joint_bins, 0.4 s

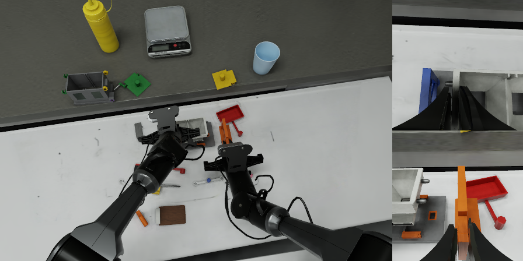R joints 40 103 -43 66 -38 -38, 391 -125 90, 86 0 -51, 0 -100 0, 8. L joints -39 121 -95 29 41 -56, 461 33 91, 57 -1 -82, 0 -100 2, 6. Camera 161 1 794, 38 -5 -92, -14 -99 0

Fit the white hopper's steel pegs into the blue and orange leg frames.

128 128 128 128 128 128 0 128 128 128 128 128 128 0
